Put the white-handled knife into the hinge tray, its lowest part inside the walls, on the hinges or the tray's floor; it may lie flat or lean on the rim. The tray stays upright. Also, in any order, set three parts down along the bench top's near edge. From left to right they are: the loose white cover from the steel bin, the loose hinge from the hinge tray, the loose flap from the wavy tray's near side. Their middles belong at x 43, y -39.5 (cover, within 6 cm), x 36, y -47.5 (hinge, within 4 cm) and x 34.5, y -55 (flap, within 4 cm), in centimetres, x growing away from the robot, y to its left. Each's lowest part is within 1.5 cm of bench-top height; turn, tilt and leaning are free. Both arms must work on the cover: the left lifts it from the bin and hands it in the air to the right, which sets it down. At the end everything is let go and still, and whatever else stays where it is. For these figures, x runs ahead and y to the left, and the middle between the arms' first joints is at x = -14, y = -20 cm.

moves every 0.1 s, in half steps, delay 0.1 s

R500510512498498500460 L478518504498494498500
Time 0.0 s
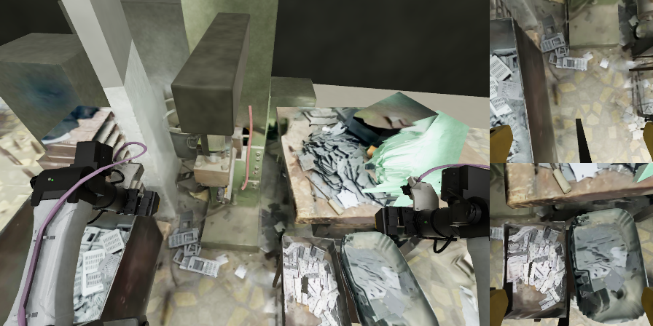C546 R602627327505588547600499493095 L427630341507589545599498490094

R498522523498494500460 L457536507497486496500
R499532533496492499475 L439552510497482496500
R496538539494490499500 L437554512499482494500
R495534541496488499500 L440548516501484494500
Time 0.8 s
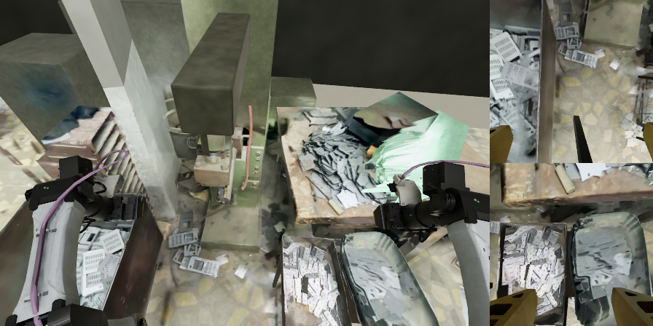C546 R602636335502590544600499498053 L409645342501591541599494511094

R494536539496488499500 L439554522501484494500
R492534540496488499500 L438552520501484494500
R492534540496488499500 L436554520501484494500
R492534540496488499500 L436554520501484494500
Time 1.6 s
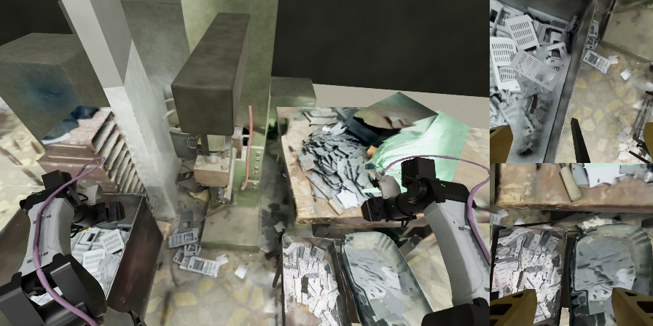C546 R602647347499592539600498507053 L388663346497593537594491532094

R490536538496486499500 L435558515501478492500
R490534538496486499500 L437562514499478492500
R490532540496486499500 L440562516499478492500
R492530540498488498500 L442564516499476492500
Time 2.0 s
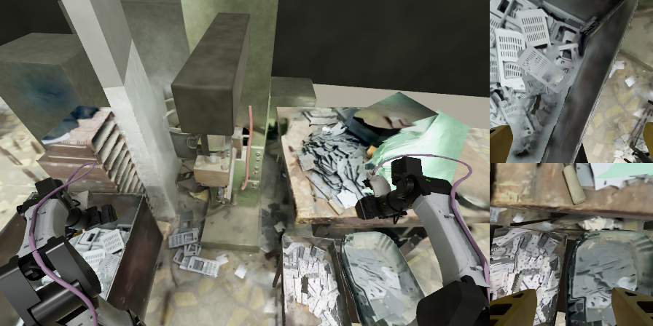C546 R601654352498593536599498512053 L378673347495594534590489542094

R493526542498488498500 L440560516501474494500
R493520544500488500500 L440562516501474496500
R493520546500486500500 L440564516499474496500
R491522544500486500500 L442566516499474496500
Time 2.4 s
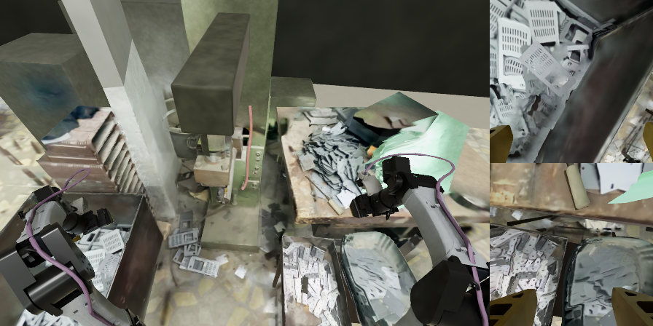C546 R601660358497595532599498516053 L369684349495595532584487552094

R489524542498486500500 L443568513497472496500
R487526543498486500500 L443566513498472498500
R487526543498486500500 L445566513498472498500
R488526540498486500500 L449570512498472498500
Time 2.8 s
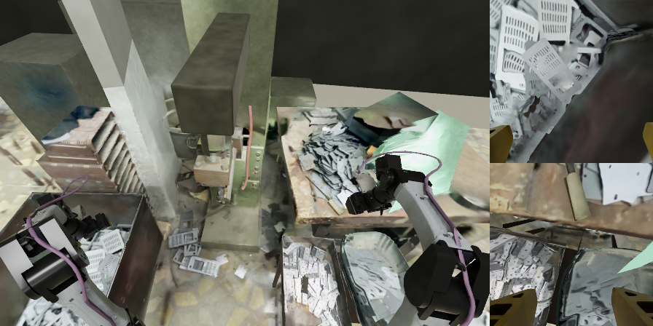C546 R601665364496595530598497521053 L363697350495596528577486562094

R488526540498486500500 L451574510498470498500
R489526542496486501500 L457578507498470498500
R489528542496486501500 L459580507498470498500
R486530539496486501500 L462580506498472498500
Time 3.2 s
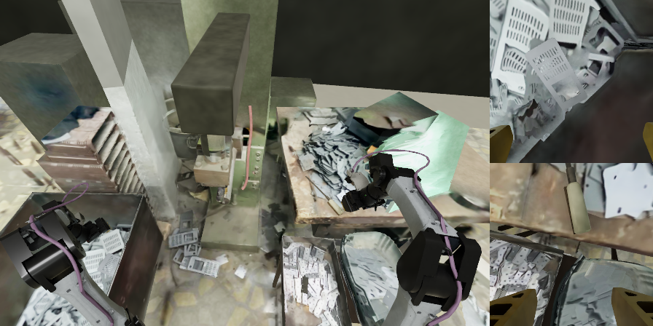C546 R601670370495596529597497526053 L358709351494597525568485572094

R487532534494486501500 L465580508498472498500
R485530535494486503500 L468582505498472498500
R488530536494488503500 L470584505498472498500
R485532533492488503500 L474586502498470498500
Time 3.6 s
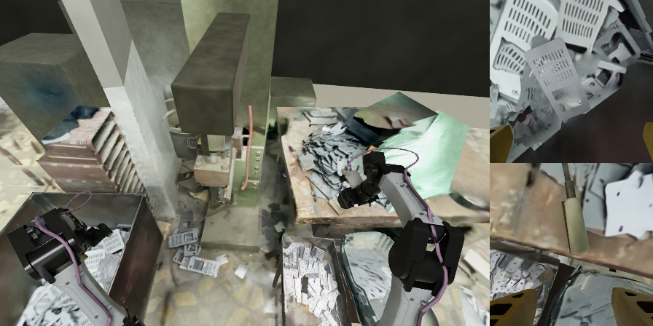C546 R601676376495596527595496530053 L355723352494597523559485579094

R484534529490486504500 L476588502496470499500
R482536527490486504500 L476586502496470499500
R482538525490486504500 L476588502495472497500
R481536521488486504500 L480582499495474497500
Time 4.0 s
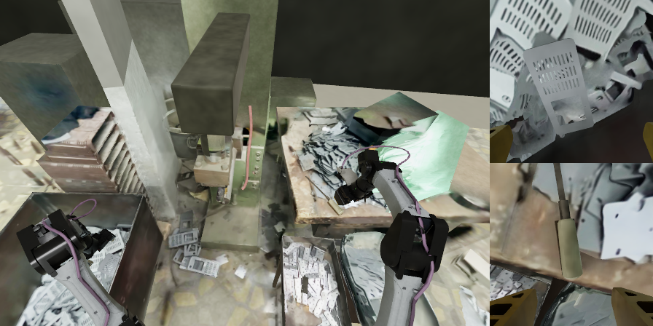C546 R601681383495596526594496534053 L353737352493598520549486586094

R483532517488488504500 L483574497495476497500
R482526513490488504500 L487562494496478499500
R484520501490490504500 L489542494496484499500
R484516499490492504500 L489536494496486499500
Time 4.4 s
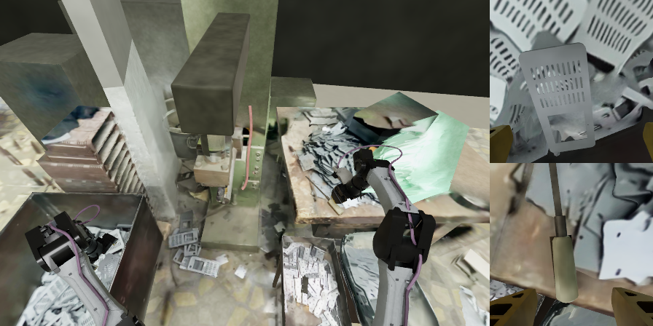C546 R600685388494597524592496538053 L351748353493598518540486590094

R484516499490492504500 L489532494496486499500
R484516501490492504500 L491536493496488499500
R483520497490492504500 L496536488493488497500
R483520495490494504500 L498536486493490497500
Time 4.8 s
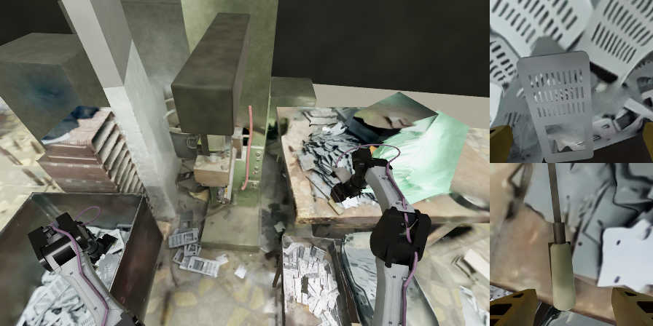C546 R600686390494597524592496540053 L350751353492598518536486592094

R485518494491494506500 L498532486493490497500
R486516498493494505500 L496532488493490497500
R486516498492494503500 L496530488493490497500
R485514494492494503500 L498526486495492497500
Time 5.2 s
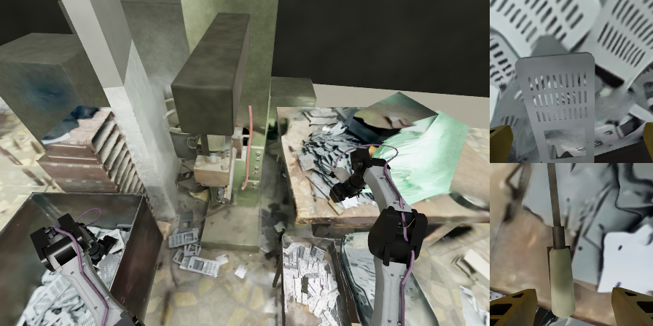C546 R600687391494597523591496540053 L349754354492598518534486593094

R485512492493494505500 L502520486493494497500
R484510490493494505500 L502516486495494497500
R484510490493496505500 L502516486493496497500
R484510490493496505500 L502516486493496497500
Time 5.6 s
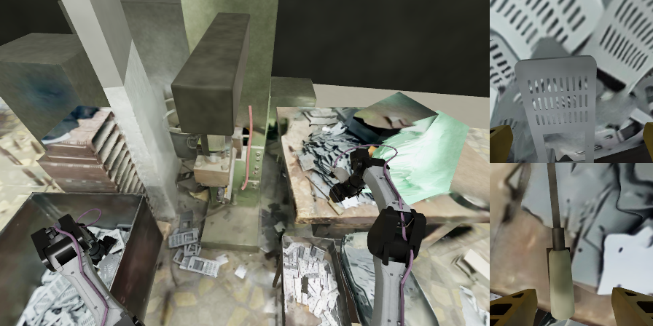C546 R600688391494597522591496541053 L349755354492598517532486594094

R487508492493496505500 L502516486493496497500
R489506494494496503500 L504516485495496497500
R495502495 L504510487
R499500496 L503504491
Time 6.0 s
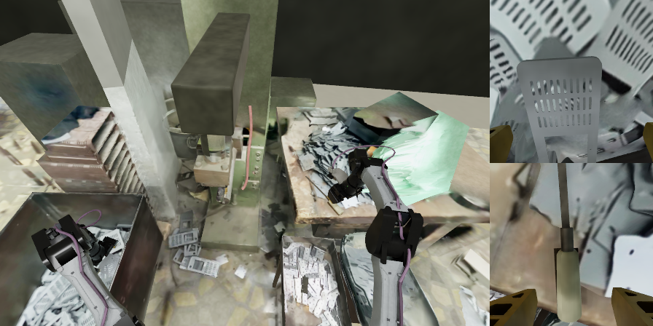C546 R598689390491598519590499543053 L349757353492598516531487594094

R500500498 L503502495
L504500497
L504500499
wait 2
R500516498 L501508492496500503500
R497534496 L497516484493498507500
